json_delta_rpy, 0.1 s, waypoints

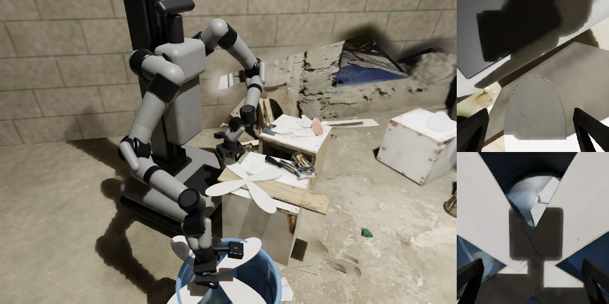R 455 -448 296, 23 14 -96, 46 -89 -2, 89. L 246 15 336, -9 5 -99, 50 87 0, 77. Base. Camera 723 -850 1064, -40 72 -56, 87 49 0

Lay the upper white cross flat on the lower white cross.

{"right": {"position": {"x": -0.5, "y": -0.3, "z": -5.0}, "rotation": {"roll": 0.1, "pitch": 0.2, "yaw": 0.1}}, "left": {"rotation": {"roll": 0.6, "pitch": -0.5, "yaw": -0.2}}, "base": {"forward": -0.7, "left": 0.6, "turn_left": 0.0}}
